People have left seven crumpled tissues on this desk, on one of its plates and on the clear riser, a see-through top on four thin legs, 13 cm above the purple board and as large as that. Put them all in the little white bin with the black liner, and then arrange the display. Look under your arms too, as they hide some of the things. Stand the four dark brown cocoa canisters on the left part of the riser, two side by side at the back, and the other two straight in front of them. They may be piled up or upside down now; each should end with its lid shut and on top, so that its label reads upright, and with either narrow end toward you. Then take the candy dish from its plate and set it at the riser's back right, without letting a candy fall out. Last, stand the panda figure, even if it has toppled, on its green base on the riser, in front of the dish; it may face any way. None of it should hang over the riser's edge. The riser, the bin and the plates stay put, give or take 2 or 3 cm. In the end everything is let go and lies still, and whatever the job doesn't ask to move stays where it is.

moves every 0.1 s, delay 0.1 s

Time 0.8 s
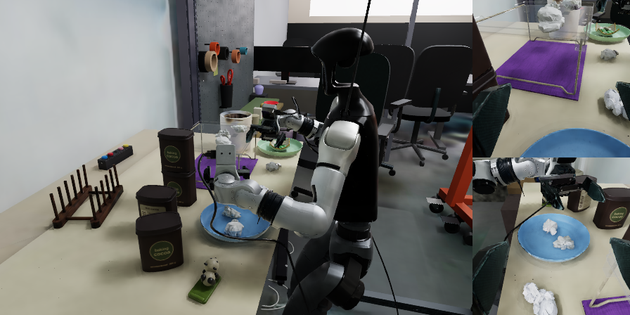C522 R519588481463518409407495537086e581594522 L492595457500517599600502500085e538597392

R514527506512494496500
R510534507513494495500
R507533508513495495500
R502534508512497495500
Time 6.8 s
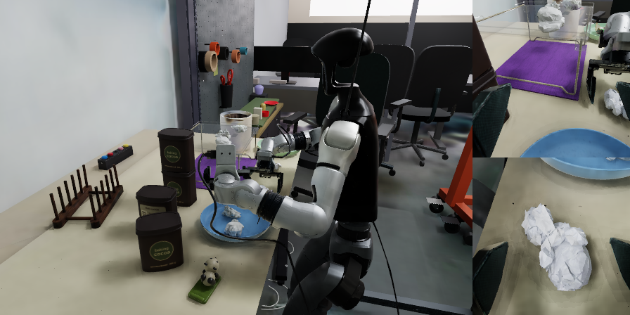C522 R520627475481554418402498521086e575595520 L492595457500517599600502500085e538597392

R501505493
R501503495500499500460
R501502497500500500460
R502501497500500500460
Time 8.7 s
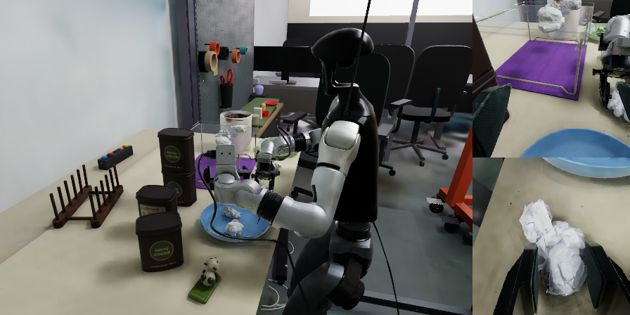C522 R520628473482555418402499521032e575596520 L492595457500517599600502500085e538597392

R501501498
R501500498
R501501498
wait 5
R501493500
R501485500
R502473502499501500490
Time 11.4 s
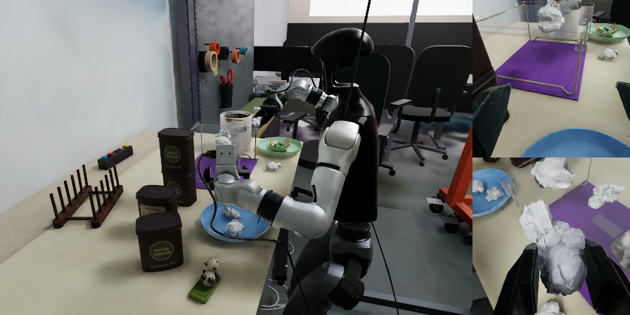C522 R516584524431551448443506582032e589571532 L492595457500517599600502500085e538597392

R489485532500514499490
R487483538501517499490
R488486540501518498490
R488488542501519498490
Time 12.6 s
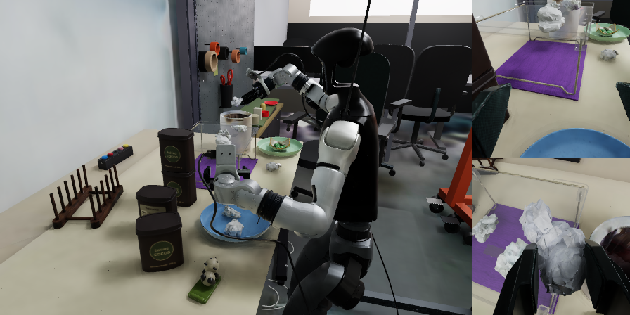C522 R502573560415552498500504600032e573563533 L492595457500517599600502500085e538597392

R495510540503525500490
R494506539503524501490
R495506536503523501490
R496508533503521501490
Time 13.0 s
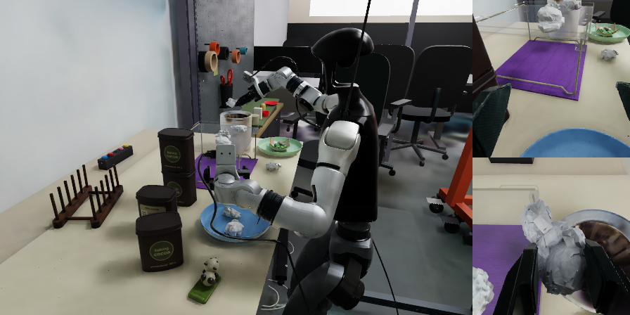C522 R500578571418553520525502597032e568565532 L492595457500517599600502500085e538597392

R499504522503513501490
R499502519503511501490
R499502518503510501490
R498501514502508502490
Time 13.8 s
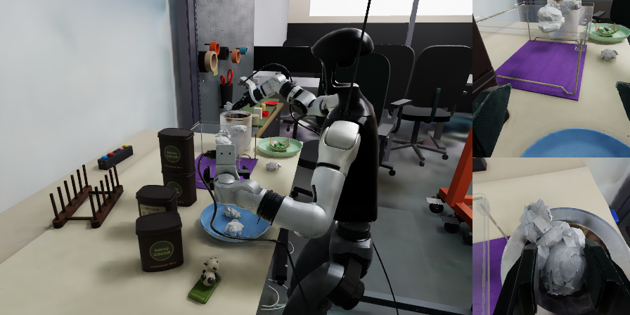C522 R499585582425552541548499588032e563567530 L492595457500517599600502500085e538597392

R499501503
R500503502
R500504501
R499501501
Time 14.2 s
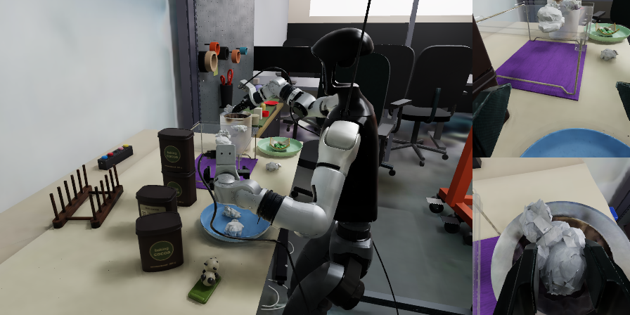C522 R500588582426553542549499587032e563569530 L492595457500517599600502500085e538597392

R498496501
R498494501
R499495501
R499494501
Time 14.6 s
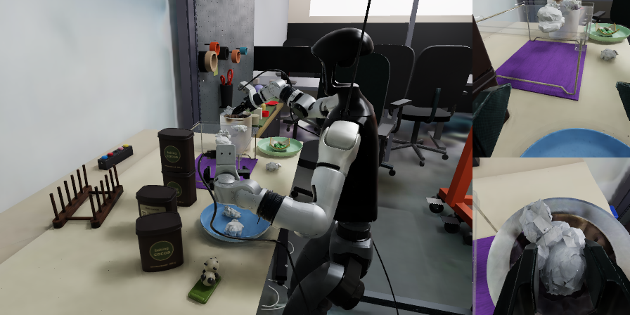C522 R499588582426552542549499587032e563570530 L492595457500517599600502500085e538597392

R499494501
R499494501
R499494501
R499494500
R499494500
R499495500
R500497501
R500497501
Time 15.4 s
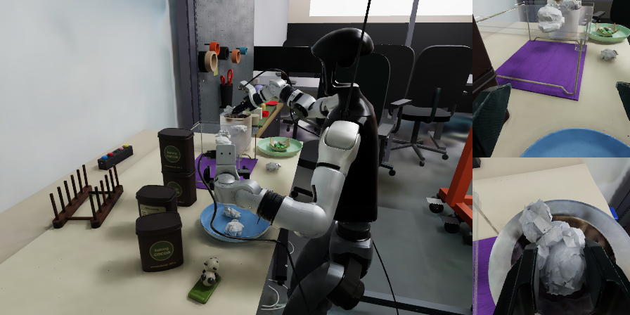C522 R499588582425551542549499587032e563570530 L492595457500517599600502500085e538597392

R500497501
R500497501
R500497501
R500497501
R500497501
R500497501
R500497500
R500497500
R500497500
R500498501
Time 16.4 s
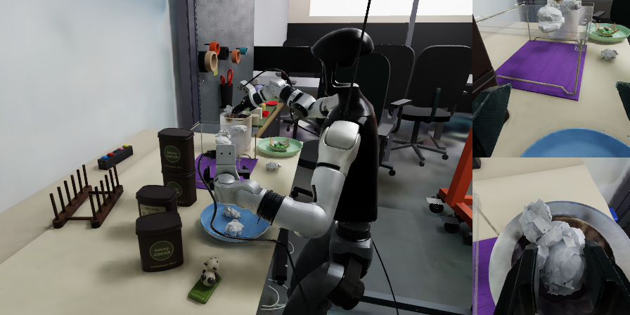C522 R499588582425551542548498588032e563570530 L492595457500517599600502500085e538597392

R500498501
R500498501
R500498500
R500498500
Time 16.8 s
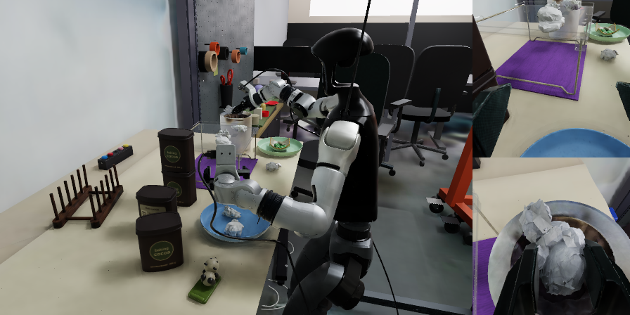C522 R499588582425551542549499587032e563570530 L492595457500517599600502500085e538597392

R500497500501500500524
R500498500500500500524
R500498500500500500519
hold
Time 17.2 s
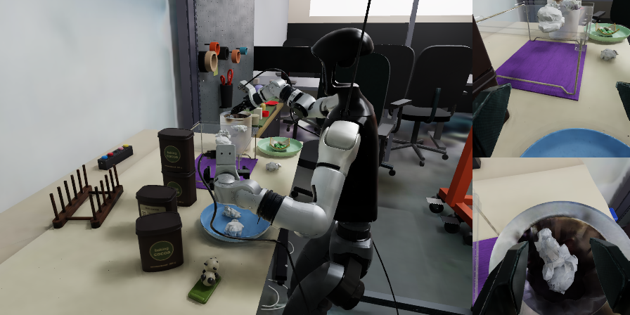C522 R499587582425551542548499587054e563570530 L492595457500517599600502500085e538597392

hold
hold
hold
R501492501
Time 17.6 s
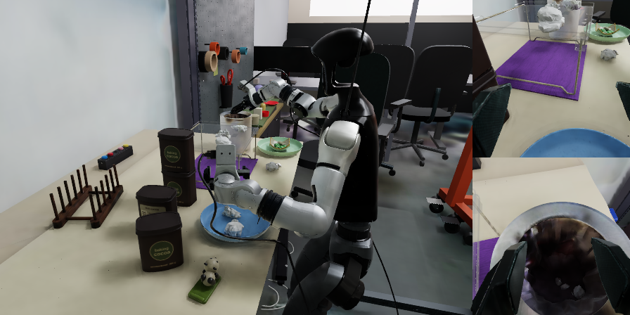C522 R499587582425551542548499587054e563569530 L492595457500517599600502500085e538597392

R501486501
R502480500500500500532
R505479499500499499532
R512483494500496500518
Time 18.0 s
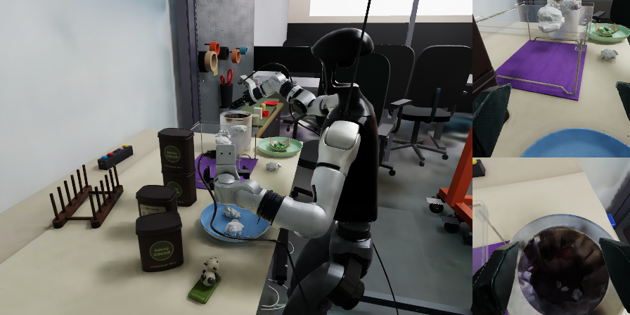C522 R499580582424550542548499588083e564567531 L492595457500517599600502500085e538597392

R517490489499494501500
R520495477498489502500
R521496468498486502500
R516495472499488503500
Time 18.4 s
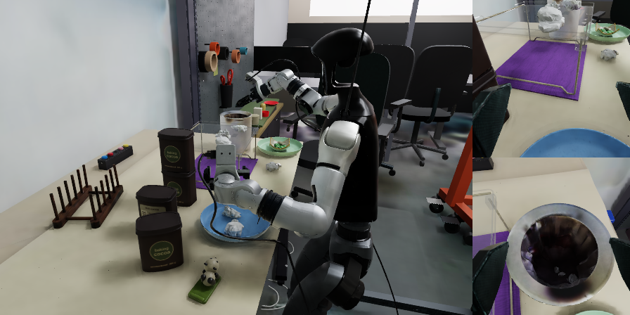C522 R508580577422553534540499592085e571568532 L492595457500517599600502500085e538597392

R512493469499488502500
R513496466499488500500
R516500463499488498500
R512500461499487497500
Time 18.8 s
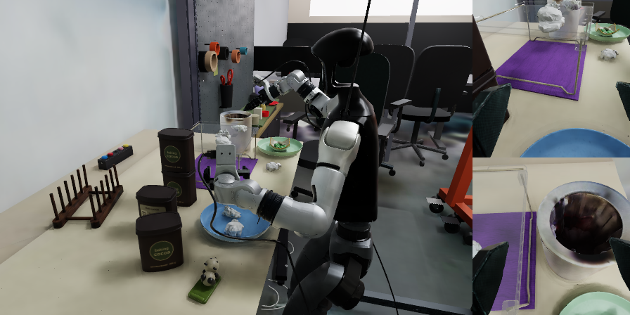C522 R512581565419555521526500597085e580571533 L492595457500517599600502500085e538597392

R509500460499487496500
R507502465499489496500
R503505470499490495500
R500505475500491495500e504494501
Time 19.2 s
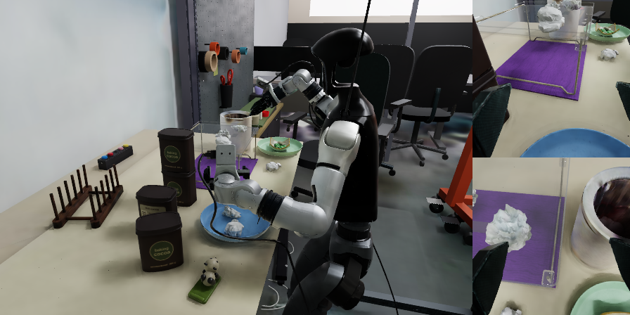C522 R514582552420559509511500599085e583572533 L492595457500517599600502500085e538597392

R498506479500492495500e503493501
R499504485500495497500
R498504488499496498500
R498503491499497498500
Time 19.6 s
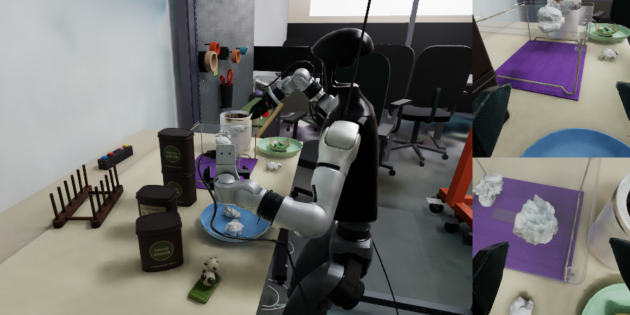C522 R513583546422563503502498600085e583570533 L492595457500517599600502500085e538597392

R498504492499497497500
R498504493499498497500e503492501
R499504494e505491501
R498502494499498499500
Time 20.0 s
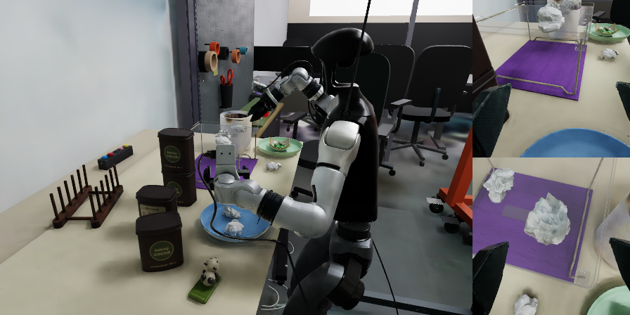C522 R512584543424565501499498600085e583569533 L492595457500517599600502500085e538597392

R498503493498498499500
R499502497
hold
Re503496500
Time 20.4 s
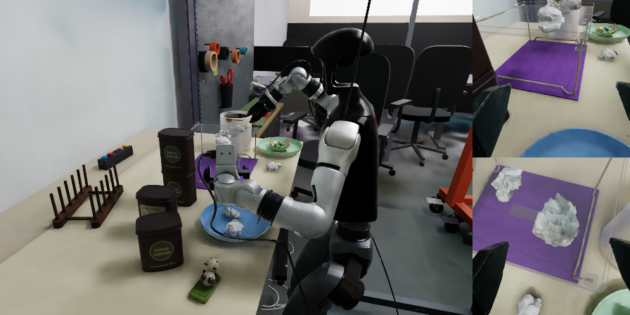C522 R512584541425566498496498600085e583567533 L492595457500517599600502500085e538597392

Re504496500
hold
hold
R501500503
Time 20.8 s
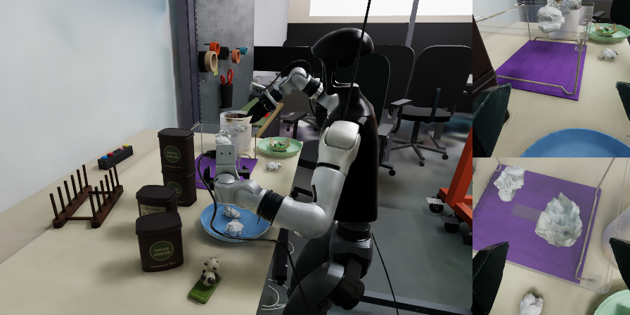C522 R511585540425566498496499600085e584567534 L492595457500517599600502500085e538597392

R501500503
R500498502
R500498502
R500498502
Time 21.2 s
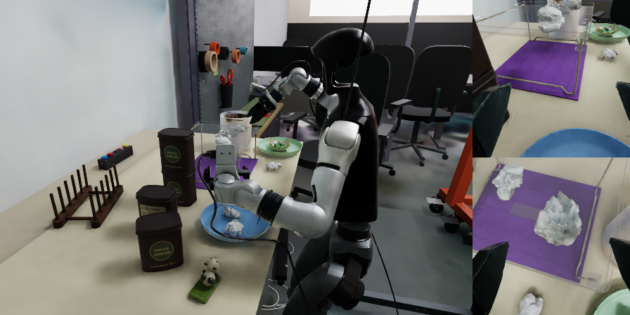C522 R512585540425567498496499600085e584567533 L492595457500517599600502500085e538597392

R500499502
R500499502
R500499502
R500499502
R500499502
R500499502
R500499502
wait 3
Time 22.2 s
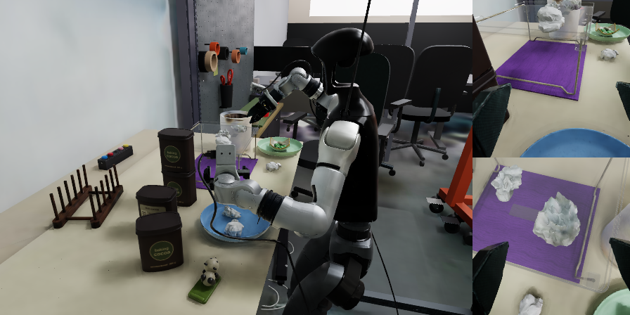C522 R512585541425566498497499600085e584567533 L492595457500517599600502500085e538597392

hold
hold
R495505500
R489511500
R485516501
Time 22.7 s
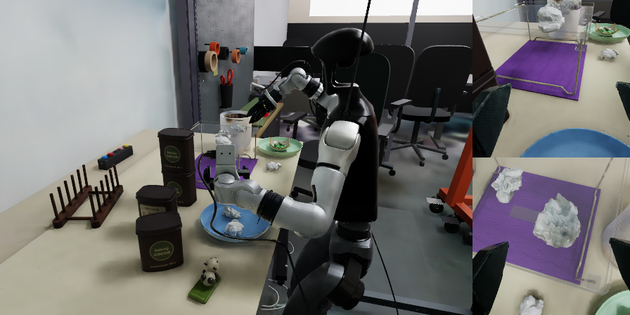C522 R510586540425566497497500600085e583568533 L492595457500517599600502500085e538597392

R485517502
R486515502
R490511502
R492509502e496499500
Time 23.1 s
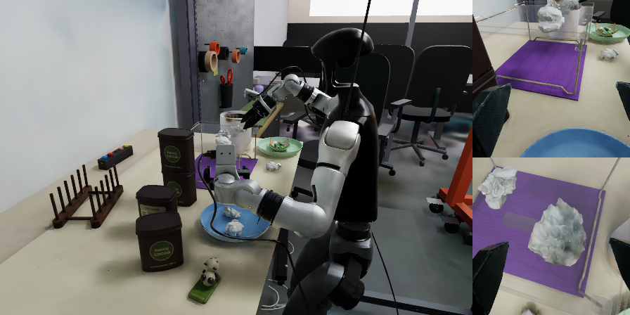C522 R505591541425566497497500600085e579570533 L492595457500517599600502500085e538597392

R493507501e496499500
R493506500
R493504499
R493505500
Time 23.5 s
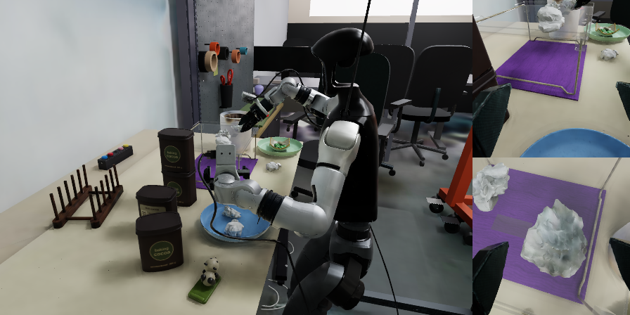C522 R503594541425566498497500600085e578570533 L492595457500517599600502500085e538597392

R493505500
R494505500
R496502499501499500460
R498501499501499499460
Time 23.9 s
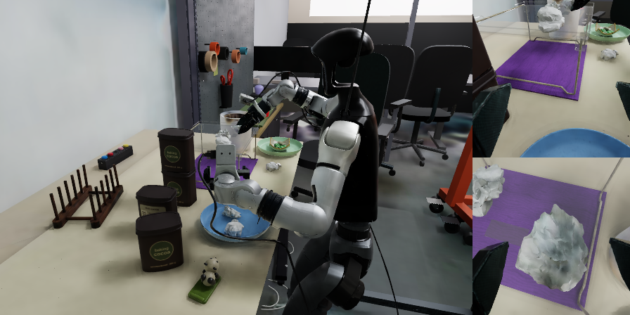C522 R501595542425566499498499600078e577571533 L492595457500517599600502500085e538597392

R500501498500499499460
R500501499500499499460
R500501498500499500460
R500501499501499500460
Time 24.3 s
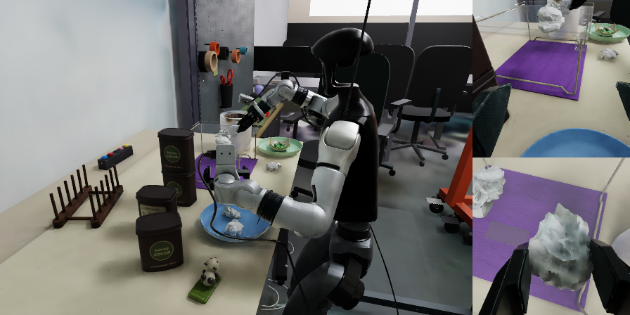C522 R501595541425566498497500600044e576571533 L492595457500517599600502500085e538597392

R500501499501500500460
hold
hold
R500501498
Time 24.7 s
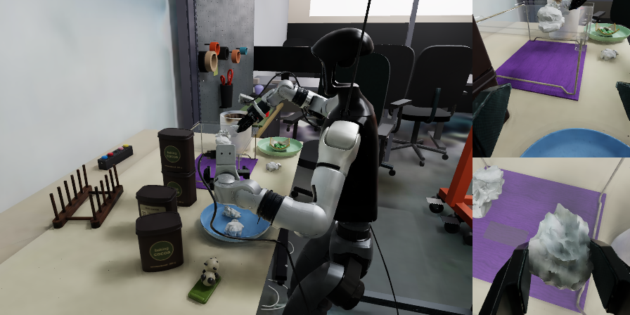C522 R501595542425566499497499600044e577571533 L492595457500517599600502500085e538597392

R500501498
R501501498
hold
hold
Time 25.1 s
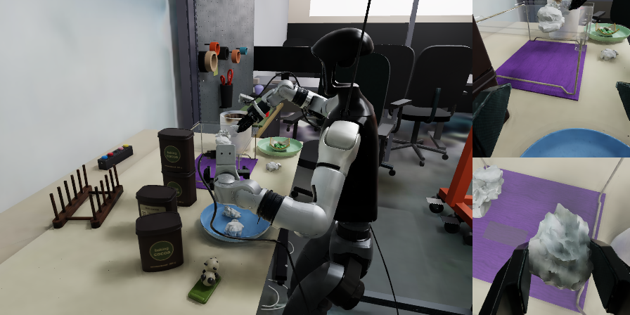C522 R501595542425566499497498600044e576571533 L492595457500517599600502500085e538597392

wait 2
R500493499
R500486499
R499476502
R500470506500501500490
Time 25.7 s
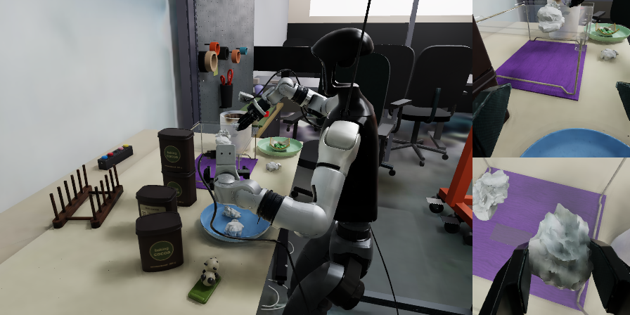C522 R501592541425566498496499600043e576570533 L492595457500517599600502500085e538597392

R500471518500506502490
R501475529501510503490
R500480538501513505490
R499482542502514506490
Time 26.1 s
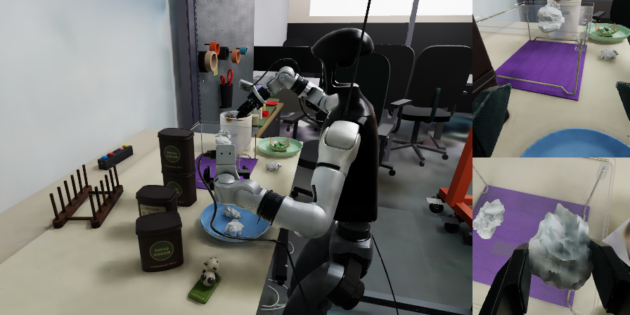C522 R501582547423564503503499600043e574564533 L492595457500517599600502500085e538597392

R498486542502514506490
R498488543503515506490
R498490544503516505490
R498493538502514504490
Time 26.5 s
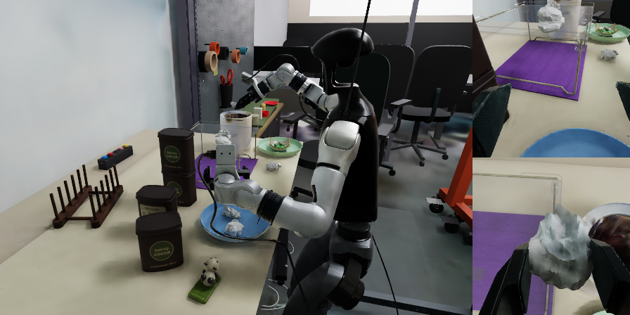C522 R500577563420557520523498597043e572562533 L492595457500517599600502500085e538597392

R499497540502515504490
R499501541502516503490
R499501532502512503490
R500506527502511502490
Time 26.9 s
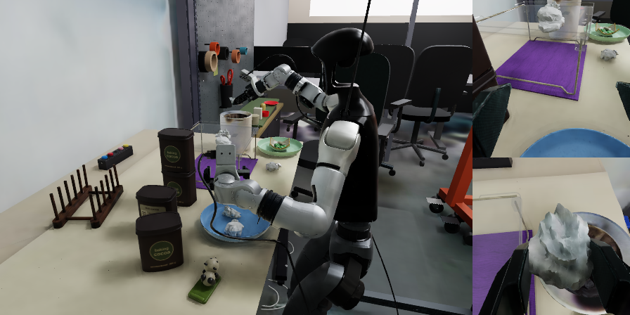C522 R500576575422553533539500592043e568561532 L492595457500517599600502500085e538597392

R500510524503509501490
R499510520502508502490
R500508515503505501490
R499508508502503501490
